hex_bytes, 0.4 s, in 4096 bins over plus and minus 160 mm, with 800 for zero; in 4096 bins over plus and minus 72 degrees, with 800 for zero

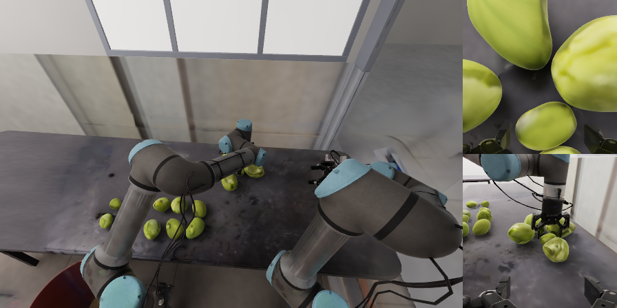R 374 757 611, -81 47 34, 38 -1 92, 87. L 61 911 777, -2 100 -4, 21 4 98, 88. Camera 949, 1 71 70, 100 -1 0

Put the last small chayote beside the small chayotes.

8008008008008008000087FA80587A800800800000
